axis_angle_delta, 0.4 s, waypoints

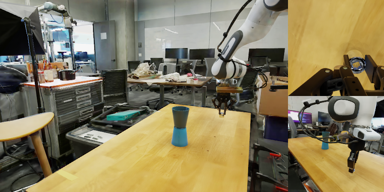R 404 -367 56, 0 0 -100, 94 33 0, 27. Camera 246 815 406, 51 -84 -21, -86 -51 -2

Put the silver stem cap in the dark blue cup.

position: 4.4 15.4 9.6; rotation: -0.60 0.11 -0.79 0.6; gripper: 0.0
